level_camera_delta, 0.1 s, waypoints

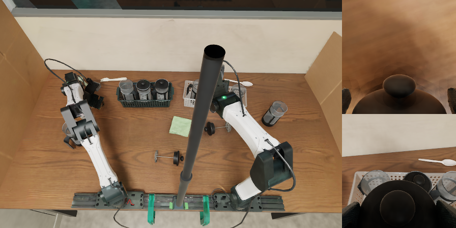R 192 698 594, 16 52 84, 99 -5 -15, 71. L -403 943 658, 14 92 37, 94 -1 -34, 91. Camera 979, 1 85 53, 100 -1 0

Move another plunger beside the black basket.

R498500506499500500459 L500500500501499500459
